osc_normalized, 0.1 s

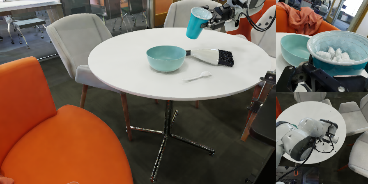R 564 -180 163, 46 88 -10, 84 -40 38, 82. Camera 190 615 354, 58 -60 -56, -74 -67 -5

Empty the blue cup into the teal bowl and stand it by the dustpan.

[0.038, 0.077, 0.000, -0.039, -0.070, -0.015, -0.88]
